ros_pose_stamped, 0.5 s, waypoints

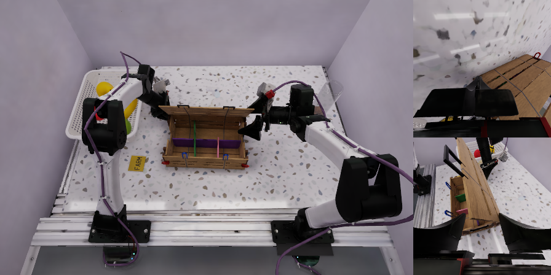R 336 -114 176, 26 93 -26, 96 -29 -6, 87. L 440 159 34, 14 -52 -84, -3 -85 52, 0. Camera -118 14 850, 50 0 -87, 0 -100 0
right_pose: {position: {x: 0.3362, y: -0.1143, z: 0.1761}, orientation: {x: -0.647, y: -0.461, z: -0.474, w: 0.381}}
right_gripper: {position: 0.0871}
left_pose: {position: {x: 0.4398, y: 0.1588, z: 0.0339}, orientation: {x: 0.960, y: 0.003, z: 0.072, w: 0.269}}
left_gripper: {position: 0.0000}

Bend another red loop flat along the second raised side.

right_pose: {position: {x: 0.3361, y: -0.1143, z: 0.1760}, orientation: {x: -0.647, y: -0.460, z: -0.474, w: 0.381}}
right_gripper: {position: 0.0872}
left_pose: {position: {x: 0.4320, y: 0.1566, z: 0.0333}, orientation: {x: 0.960, y: 0.003, z: 0.066, w: 0.272}}
